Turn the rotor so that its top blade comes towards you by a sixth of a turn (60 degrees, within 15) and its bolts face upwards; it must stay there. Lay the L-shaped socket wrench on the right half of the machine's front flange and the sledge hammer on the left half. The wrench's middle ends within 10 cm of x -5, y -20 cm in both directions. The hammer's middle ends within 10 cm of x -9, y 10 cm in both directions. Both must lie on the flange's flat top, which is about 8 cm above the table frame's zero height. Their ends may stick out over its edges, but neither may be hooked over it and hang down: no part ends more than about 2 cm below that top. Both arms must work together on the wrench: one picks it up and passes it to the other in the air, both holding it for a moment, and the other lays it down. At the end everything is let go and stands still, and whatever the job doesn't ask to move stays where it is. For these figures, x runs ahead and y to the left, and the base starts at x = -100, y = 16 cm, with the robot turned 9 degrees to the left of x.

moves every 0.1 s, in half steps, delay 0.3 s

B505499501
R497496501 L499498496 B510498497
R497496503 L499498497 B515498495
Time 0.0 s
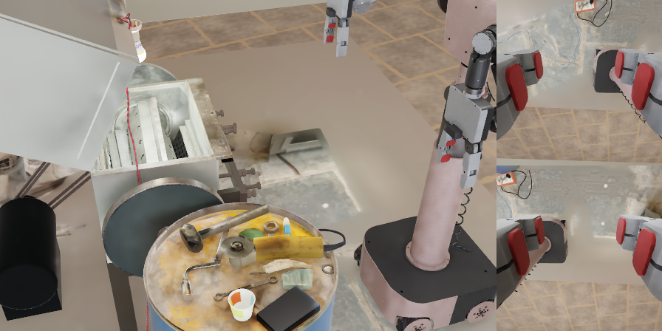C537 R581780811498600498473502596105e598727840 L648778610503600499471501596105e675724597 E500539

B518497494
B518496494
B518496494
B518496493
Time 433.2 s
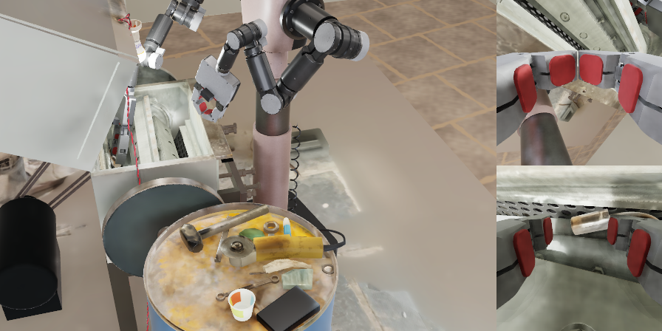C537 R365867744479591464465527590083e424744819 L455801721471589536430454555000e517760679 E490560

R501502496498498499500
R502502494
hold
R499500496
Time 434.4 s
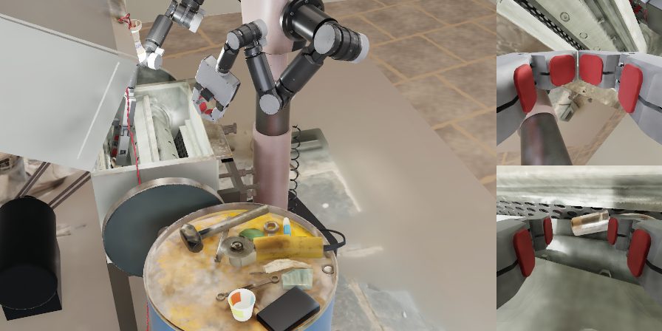C537 R366867742480590462464529588083e424744818 L455801721471589536430454555000e516761679 E490560

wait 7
R499498504
R500496506
R499486508
R502474511
R502472513
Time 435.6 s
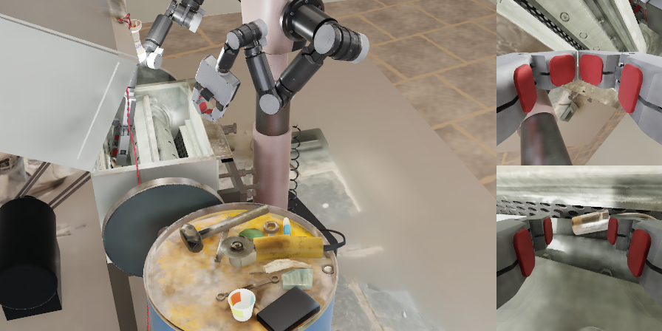C537 R366867741481590462463530588083e424744818 L455800721471589536430454555000e516761679 E490560

R501472515
R499478521504502501500 L500510500
R496484524508502503500 L500512500
R499490515 L503516499
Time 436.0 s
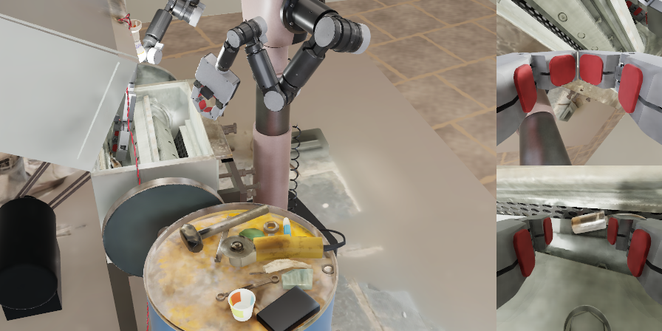C537 R366862744481590461464530588083e424738820 L455798721470588536430454555000e520757678 E490560

R497494516504502501493 L500518500e525508496
R496496524508504503493 L500514500
R495498520508502503500e506496500 L500512500
R499496521508500503494e501500503 L503508499
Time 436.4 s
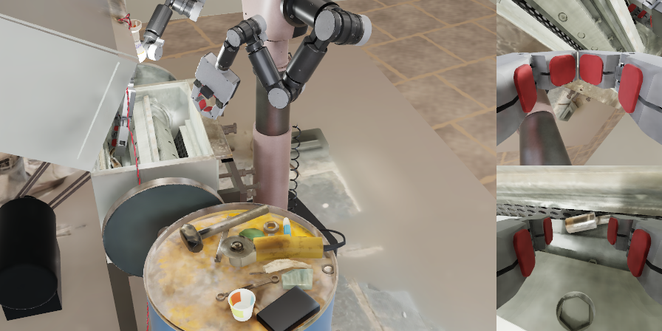C537 R365859747479591464464527589083e425734820 L455798721470588536430454555000e523754677 E490560

R497498522508502501500 L499510502
R497498522508502501500 L500506500e511504498
R495498520508502503495 L500506500
R495498520506502502495 L500506500
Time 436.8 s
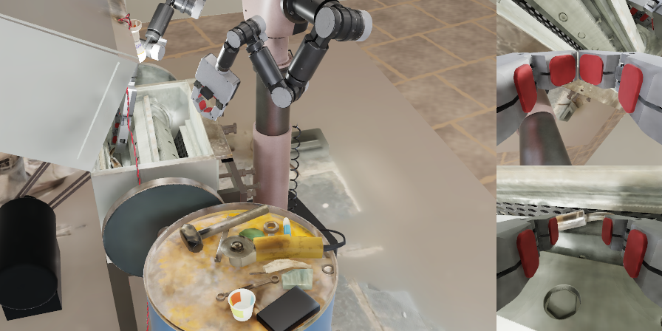C537 R365859752477592470465521591068e426732819 L455799721470588536430454555000e525753677 E490560

R496498518506502502500 L500504500
R497498514e504504508
R499496510504502501496e501510515
R500498513504502501495 Le511498498
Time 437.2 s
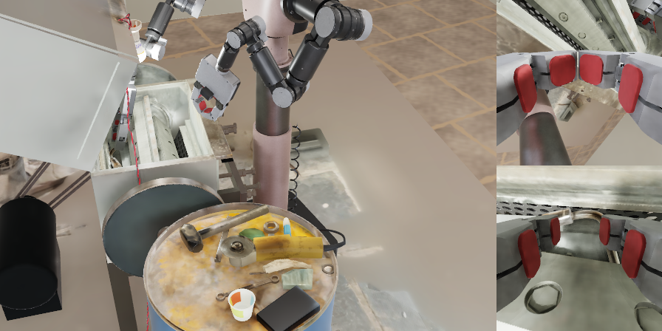C537 R364859757476594476467515593062e426730818 L455799721470588536430454555000e526753677 E490560

R501500511504500501500e494494504 Le511498498
R499498510503502503500e494494506 Le511498499
R499498508e492496510 Le510498501
R500498513504500499500
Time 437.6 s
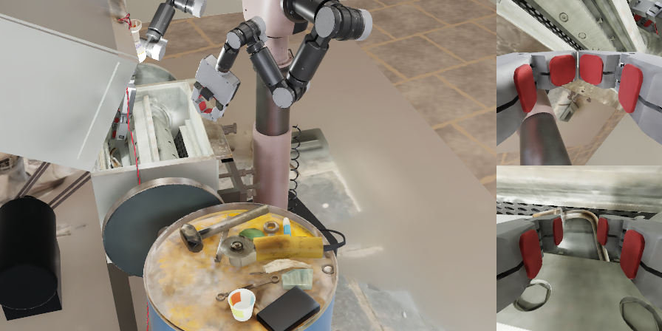C537 R363859761474595481468510594055e427731818 L455800721470588536430454555000e526753676 E490560

R499500508
R498498506502500501496e498514512
R498498506e497518514 L500504500
R498502506502500501500
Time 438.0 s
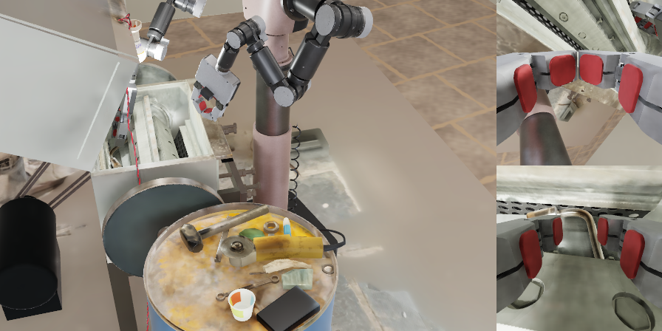C537 R363859763473595483469508595056e427731819 L455799721470588536430454555000e527752677 E490560

R500502506
R499500504502500501500
R499500504
R501500504502502501500
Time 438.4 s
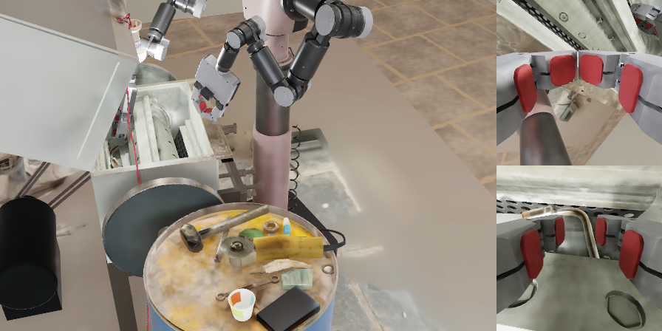C537 R362859765473595484468507595050e427732820 L455799721470588536430454555000e527752677 E490560

R499502504
R498502506502500501500
R499500504
R499500504
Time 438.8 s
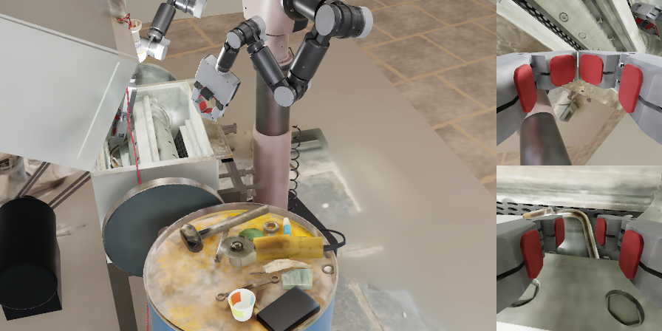C537 R362858765472595485469506595050e427733820 L455799721470588536430454555000e527752677 E490560

R500502506502500501500
R501502504e497492490
R499500504503502499500e497492490
R497496503
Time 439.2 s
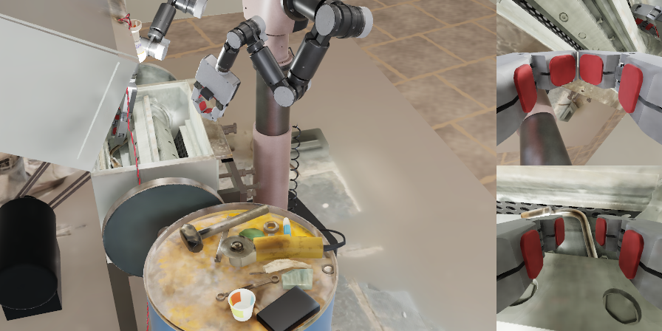C537 R362858766472595486469505595050e427733820 L455799721470588536430454555000e527752677 E490560

hold
hold
hold
hold
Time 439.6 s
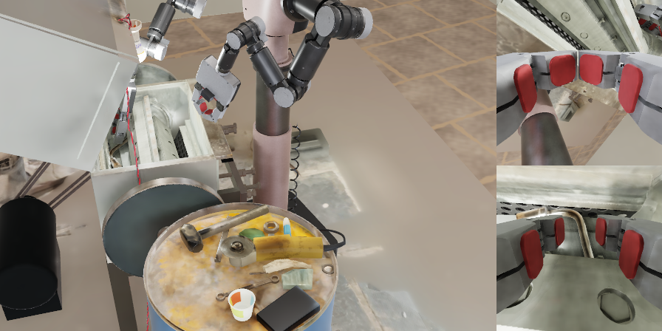C537 R361858767472595488470503595050e427732819 L455801721471589536430455555000e527753677 E490560

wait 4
R500504500502498501484
R500506500502496501484
R499506502e501492492
R498504499503498499500
R500506500
R497508497500496500500 L497504501
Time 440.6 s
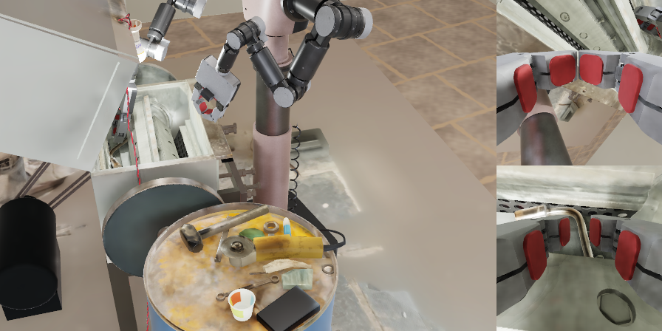C537 R362859767472595488469503595034e427731818 L455800721471589536430454555000e527752677 E490560

R498506499
R500504500 L501496498
R499504502503498499500 L500496500
R497504501
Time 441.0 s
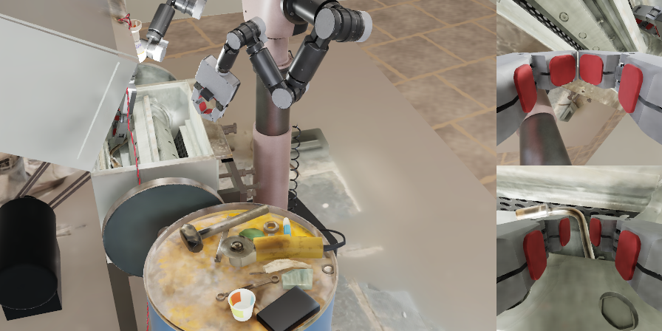C537 R362860766473595488466502594033e427732817 L455800721470588536430454555000e525754677 E490560

R496506499500496500500 Le500510500
R498506499
R497506501503498499500 L500496500
R497506501 L500496500
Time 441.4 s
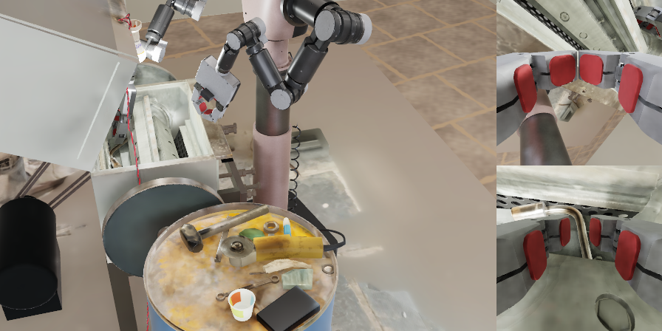C537 R361860767473596489465501594033e426732817 L455801721470588536430454555000e525755677 E490560

R495508496502498501500
R498506499502496501500 L501496498
R498506499e496502501 L500496500e500504500
R497504501500498500500 L502492501
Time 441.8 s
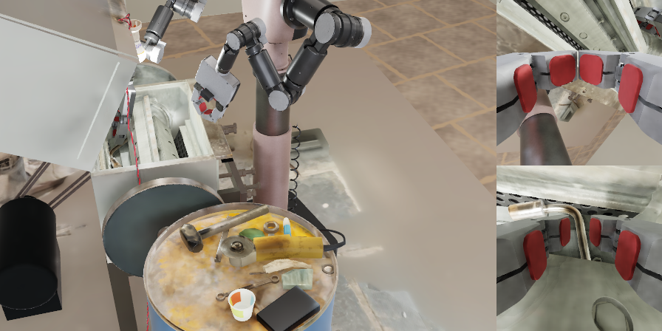C537 R361862768474596489463500593033e426734817 L455801721471589536430454555000e523756677 E490560

R497506503502496501500 L500492500
R497506501 L500494500
R497504501503498499500 Le495510502
R496504501 Le485516506
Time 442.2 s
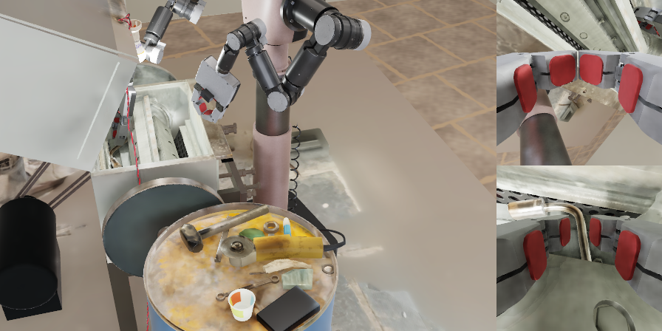C537 R361862767475596489461500592033e425735817 L455801721470588536430454555000e522757678 E490560

R494506498500498500500
R497506501503496499500
R496506501 L501496498
R494506498500498500500 Le494508500
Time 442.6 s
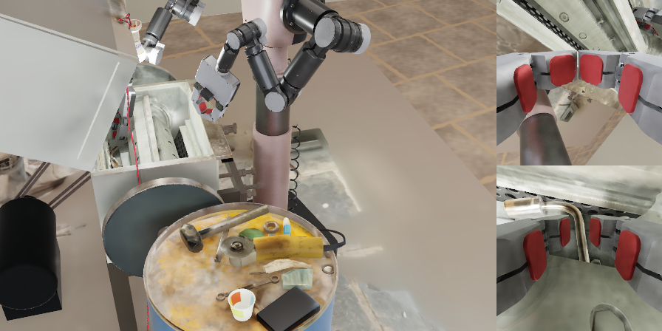C537 R361863768475596490459499591033e425736816 L455800721470588536430454555000e520758678 E490560

R497504501502496501500 L502494501
R496506501 L502494501
R496506499503498499500 L501494498
R496506499
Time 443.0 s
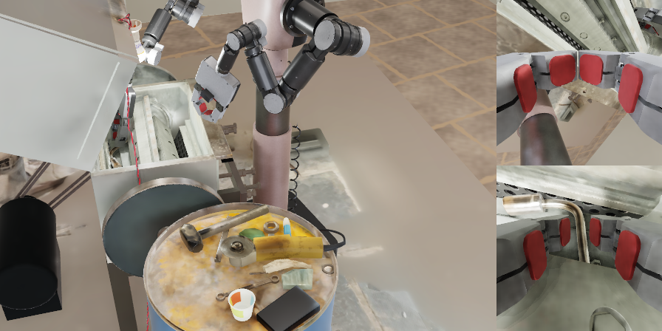C537 R361864768476597490457499590033e424738816 L455801721470589536430454555000e519760679 E490560

R496506499500498500500 Le493508502
R497504501500496500500 L502494501e493502502
R497504501 L500492500
L500494500
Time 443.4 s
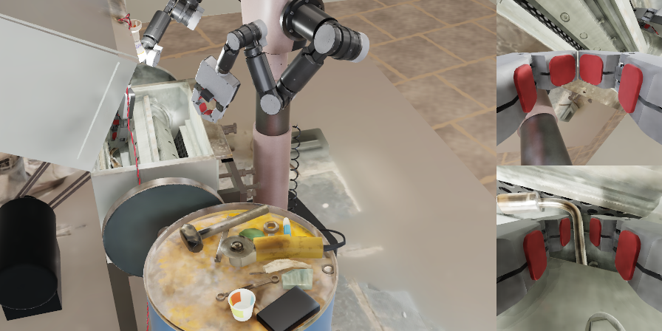C537 R361866768477597491455498589033e423740816 L455801721470589536430454555000e517761679 E490560

hold
hold
hold
hold
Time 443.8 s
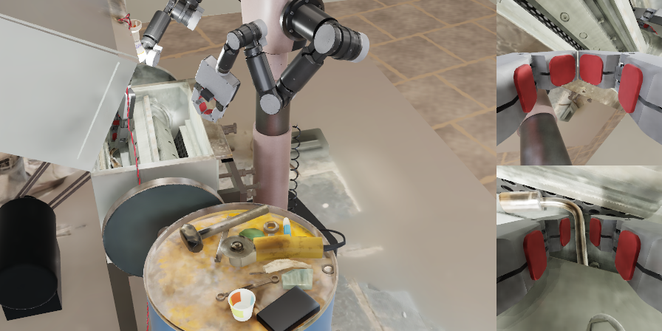C537 R361866768477597490454498589033e423740816 L455801721470588536430454555000e516761679 E490560

hold
hold
hold
R500502500
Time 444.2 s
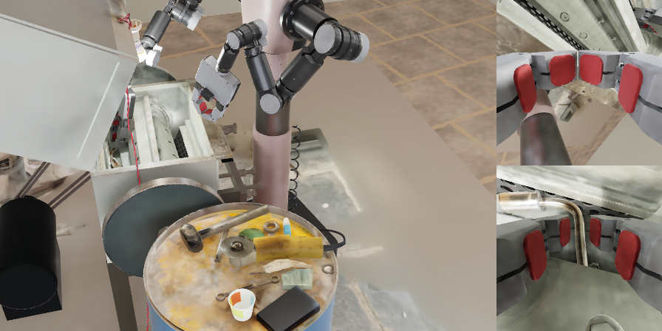C537 R361866768477597490454498589033e423740816 L455800721470589536430454555000e516761679 E490560

R500504500500496500500
R498506499
R499506502
R500506500
R500506500
R499506502
R498506499
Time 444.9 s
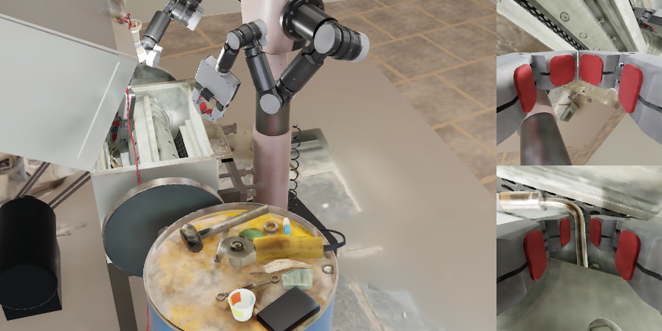C537 R360866767477597490452498588033e423740816 L455800721470588536430454555000e516761679 E490560

R500506500
R498506499
R500506500
R500506500 L500496500
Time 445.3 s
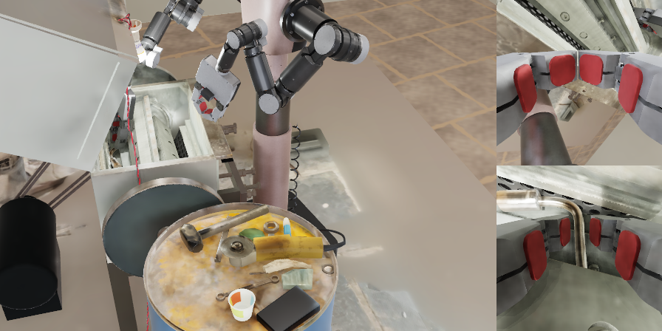C537 R360867768477597490453498588033e423741816 L455800721471589536430455555000e515761680 E490560

R500506500 L500496500
R500506500
R500506500
R500500500
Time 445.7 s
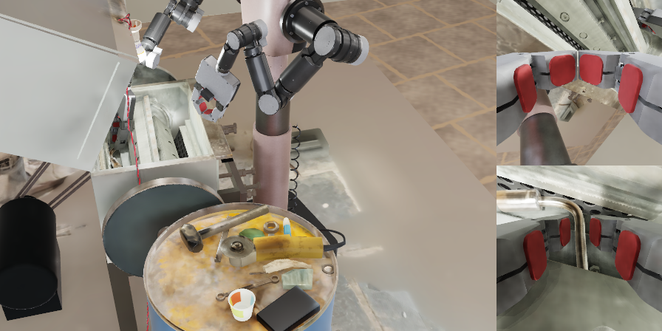C537 R360868767477597490453498588033e423742816 L455801721470588536430454555000e515761680 E490560

R500500500
hold
hold
R500502500500500500493
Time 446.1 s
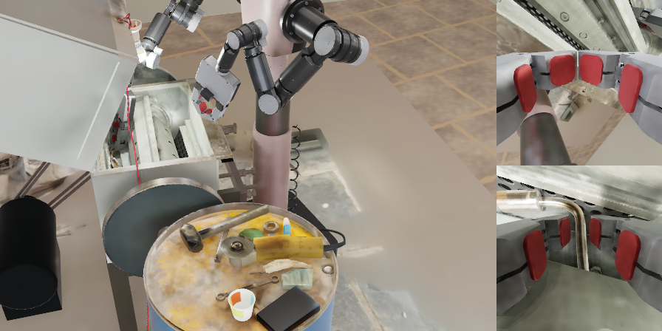C537 R360868767477597489453498588033e423742816 L455800721470588536430454555000e515761680 E490560

R500502500500500500493
R500504500500500500493
R500504500500500500493
R501504498
R500504500500500500493
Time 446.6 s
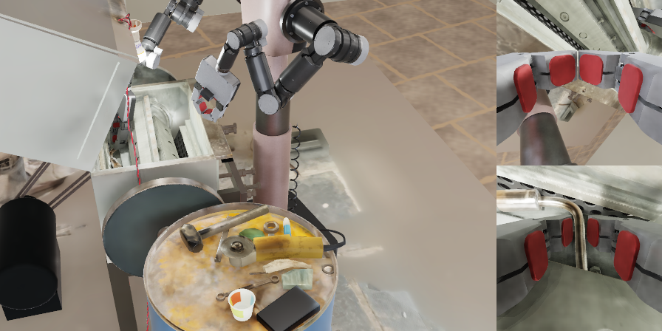C537 R360868767477597489452498588022e423742816 L455800721470588536430454555000e515761680 E490560

R500504500500500500494
R500504500500500500505
hold
hold
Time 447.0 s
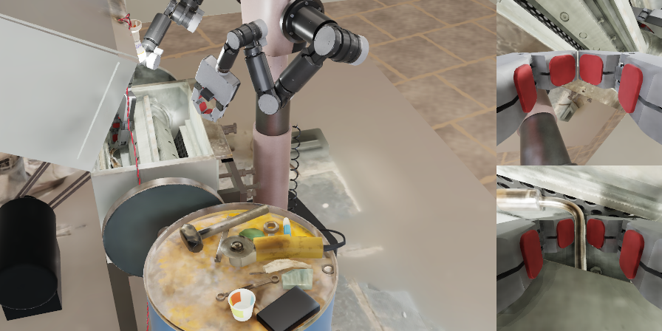C537 R360869767477597489452498588012e423742816 L455800721470588536430454555000e515761680 E490560

hold
hold
hold
hold
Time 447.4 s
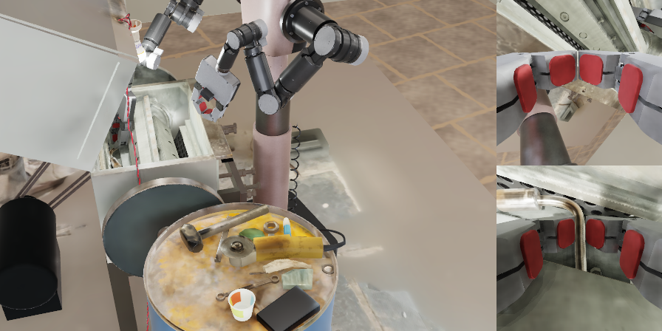C537 R360869767477597489452498588011e423742816 L455800721470588536430454555000e515761680 E490560

hold
R500500500
R502498501
R502496501
R502496501
R502496501
R502496501
R503496503
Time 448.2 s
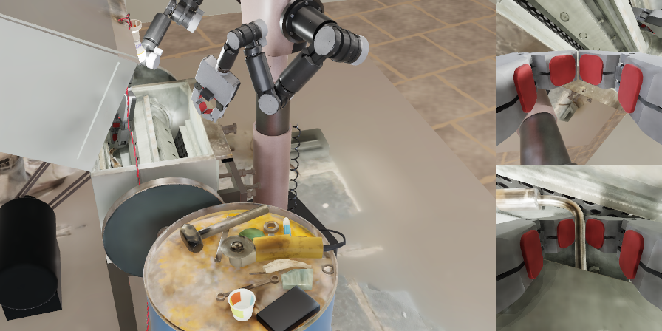C537 R360869768477597490453498588011e423742816 L455800721470588536430454555000e515761680 E490560

hold
hold
hold
hold
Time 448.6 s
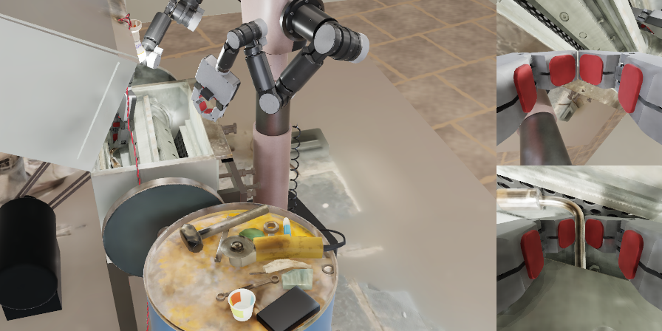C537 R361868768477597489452498588012e423741816 L455800721470588536430454555000e516760680 E490560

R503496499
R503496499
R503496499
R502494501
R502494501e502496507
R506494502e500502506
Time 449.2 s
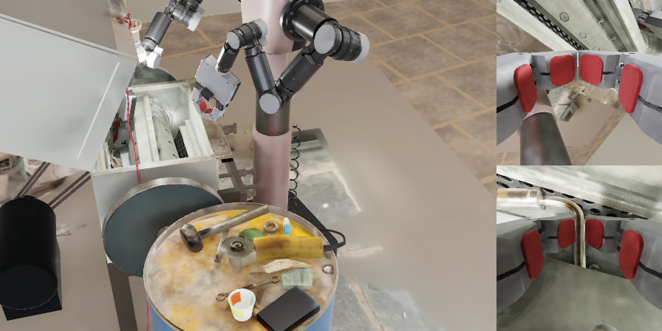C537 R361868768477597490453498588011e424741816 L455800721470588536430454555000e516760679 E490560

R505496498
R503496499
hold
hold
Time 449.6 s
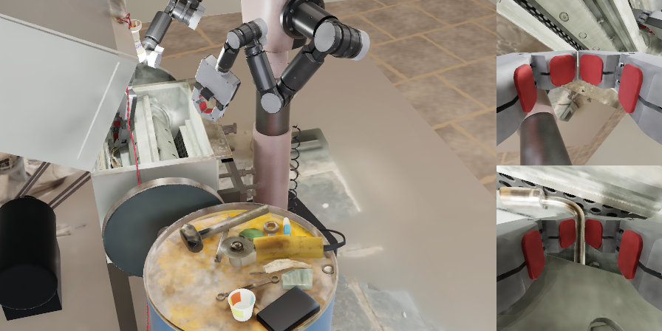C537 R361867768477597490452498588011e424740816 L455800721470588536430454555000e517760679 E490560

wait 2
R501500498500500500500
R501500498501498498500
R501502498
R499502496
R498504495500496500500
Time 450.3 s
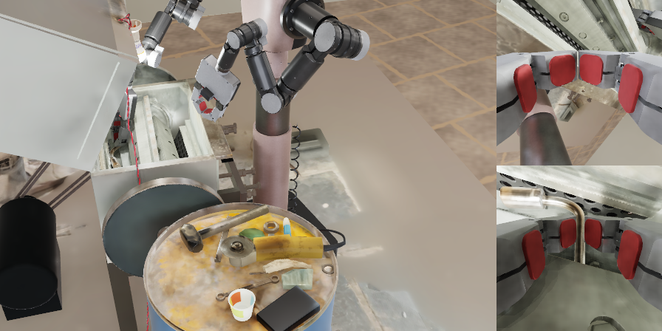C537 R362867768477597490452498588011e424740817 L455800721470588536430454555000e517760679 E490560

R499502497
R501504498 L501496498
R501504498501498498500 L500496500
hold
